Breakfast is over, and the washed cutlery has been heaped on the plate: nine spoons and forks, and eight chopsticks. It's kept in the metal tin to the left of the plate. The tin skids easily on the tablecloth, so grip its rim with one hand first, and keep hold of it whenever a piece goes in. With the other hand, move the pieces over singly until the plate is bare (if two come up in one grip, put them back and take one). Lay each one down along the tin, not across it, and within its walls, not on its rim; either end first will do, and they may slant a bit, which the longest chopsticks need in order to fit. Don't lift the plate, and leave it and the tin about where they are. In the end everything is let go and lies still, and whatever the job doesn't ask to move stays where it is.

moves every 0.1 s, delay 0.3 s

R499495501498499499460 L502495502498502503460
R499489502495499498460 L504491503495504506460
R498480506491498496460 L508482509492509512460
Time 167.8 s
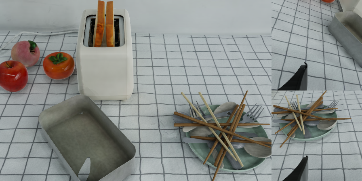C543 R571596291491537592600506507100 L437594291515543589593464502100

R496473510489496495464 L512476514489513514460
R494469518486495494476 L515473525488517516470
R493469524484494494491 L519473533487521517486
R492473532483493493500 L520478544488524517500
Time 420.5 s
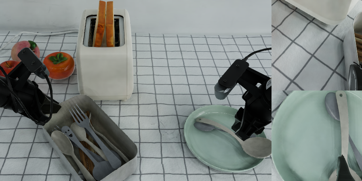C543 R551610344485592535563482575027 L455617358552575541562499422002

R499496500
R499496500
R499496500
R500496500
R500497500
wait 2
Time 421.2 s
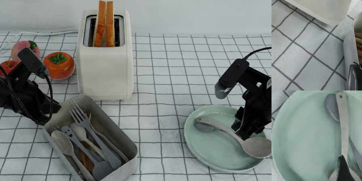C543 R551609344485592536563482575027 L455617358552575541562499422002

hold
R499510500
R499519501
R499521502
R499523503
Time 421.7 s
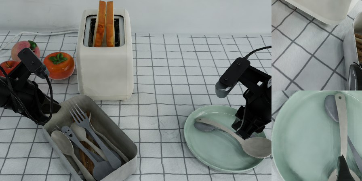C543 R551609344484592536564481575027 L455617358552575541562499422002

R498521502
R498518502
R498515502
R498514501
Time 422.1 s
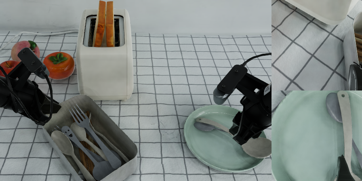C543 R551615345484592537564481575027 L455617358552575541562499422002

R497514501
R497514501
R497514501
R497512501
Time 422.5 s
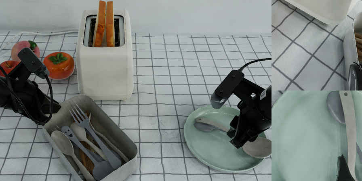C543 R551618346484591537564481574027 L455617358552575541562499422002

R498509500
R498507499
R498505499
R498505499
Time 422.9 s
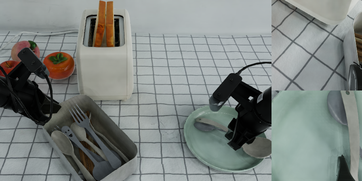C543 R551620347484592537564481574027 L455617358552575541562499422002

R498505499
R498505499
R498505499
R498504499
R499502499
R499501500
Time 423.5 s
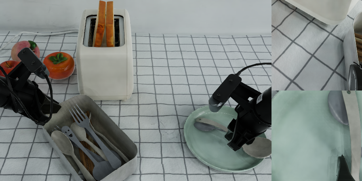C543 R551621347484592537564481574027 L455617358552575541562499422002

hold
hold
R499500500500500500472
R499500500500500500472
R499500500500500500486
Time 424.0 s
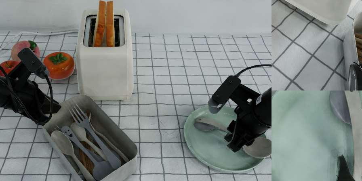C543 R551621347485592536564481574027 L455617358552575541562499422002

R499500500500500500491
R499500500500500500491
R499500500500500500491
R499492500
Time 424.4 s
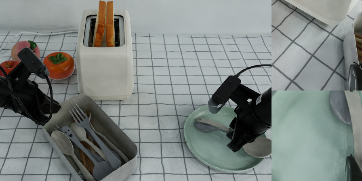C543 R550621347484592536564481574009 L455617358552575541562499422002

R500484500
R501470498500501500491
R503458497500502501491
R506449493497513507491
R509447489495523513491
R510455488494526514491
R511462488494524513491
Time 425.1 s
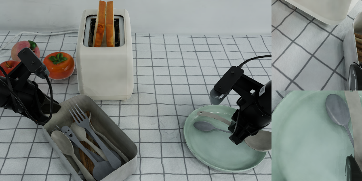C543 R550612346484592536567483573009 L455617358552575541562499422002

R507476492496515508491
R505486495498508505491
R503492498500503502491
R503494499
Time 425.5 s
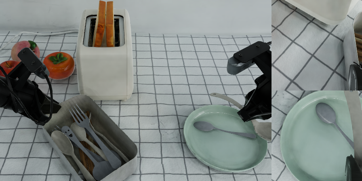C543 R552600343481592535584497554009 L455617358552575541562499422002

R503494499
R503494499
R503494499
R503495499
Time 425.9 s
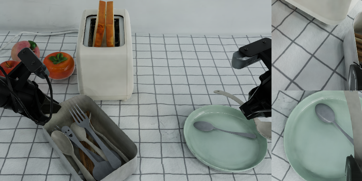C543 R552599343481592535585498552009 L455617358552575541562499422002

R502496499
R501498499
R501499499
R501499499
R501499499
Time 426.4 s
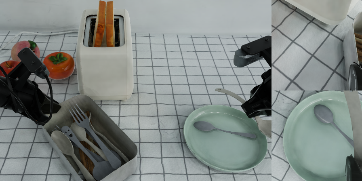C543 R553598343481591536586498552009 L455617358552575541562499422002

R501499499
R501498499
R501499499
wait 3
R488499499500499500491
R475499498501498501491
R454500497503497501491
R437500497505496501491
R427500498507495501491
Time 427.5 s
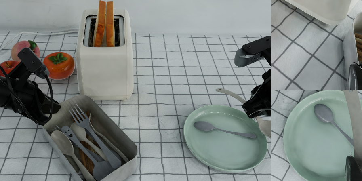C543 R551598342480591535586499552009 L455617358552575541562499422002

R422502499507495502491
R420503499507495502491
R419504499506495502491
R419504498506495501491
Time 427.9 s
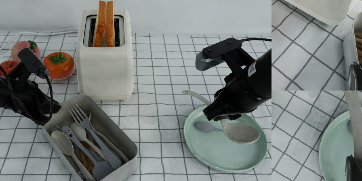C543 R529598340476589538583498556009 L455617358552575541562499422002

R419504498506495501491
R418505497506495501491
R419506496506495501491
R426509495505495501491
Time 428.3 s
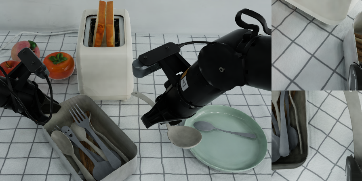C543 R503599338473587542579496561009 L455617358552575541562499422002

R434511494505496500491
R454520496503497500491
R471527498
R486534500
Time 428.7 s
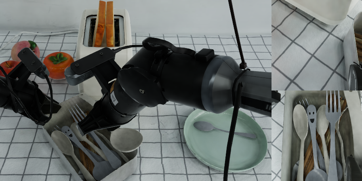C543 R478601337468584545576494565009 L455617358552575541562499422002

R491536502
R494534502
R495534502
R496524501
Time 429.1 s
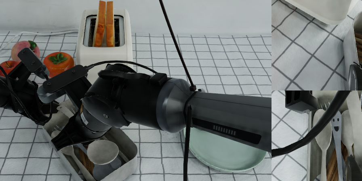C543 R472610336469584545576493565009 L455617358552575541562499422002

R497514501
R497507500
R497504500
R497505500
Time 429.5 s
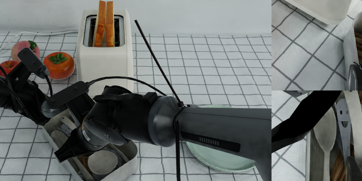C543 R471617336469584545576493565009 L455617358552575541562499422002

R498505500
R498504500502499499514
R498505500501499499508
R498505499501498500505
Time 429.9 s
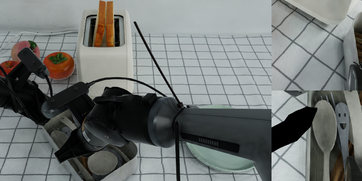C543 R471617336469583546576493565009 L455617358552575541562499422002

R497505499
R497505499
R497504499
R497504498
